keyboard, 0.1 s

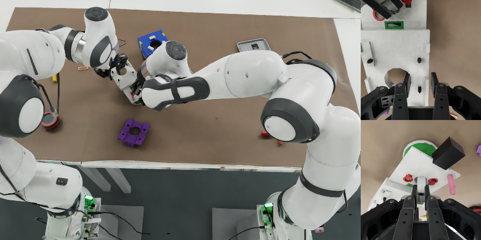R -165 947 616, -48 86 18, -33 1 -94, 14. L -256 960 681, -4 100 5, -81 0 -58, 36. Camera 1031, 2 90 44, 100 -2 0

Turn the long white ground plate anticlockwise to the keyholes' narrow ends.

R> x14 L> a2 s2 q1 x1
